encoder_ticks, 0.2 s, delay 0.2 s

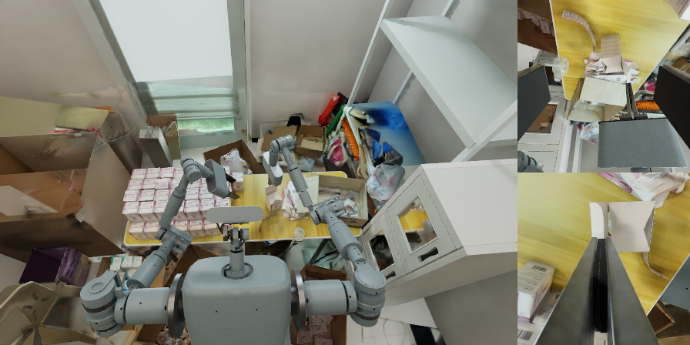R joints 11 92 68 -61 19 114 92, 612 -158 211, 0 0 -100, -93 -36 0, 0. L joints -14 104 -61 -88 -45 113 -161, 507 29 342, 10 -52 -85, 98 18 1, 82. Camera -117 -45 1415, 55 -3 -83, -5 -100 1
2179,3099,2816,1352,2259,3342,3092,0,1886,3233,1351,1046,1540,3331,213,82

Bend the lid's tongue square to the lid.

2170,3098,2809,1363,2255,3323,3080,0,1886,3233,1351,1046,1540,3331,213,82
